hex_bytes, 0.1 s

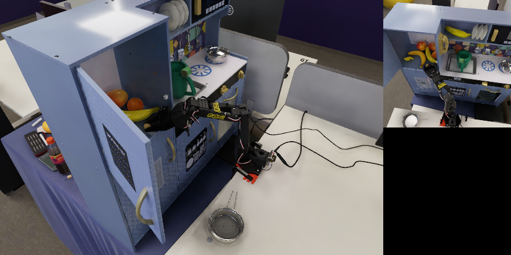R -134 556 611, -87 49 -5, 6 0 -100, 22. Camera 751, 0 68 73, 100 0 0

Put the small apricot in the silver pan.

7E680876B80184A800FFF
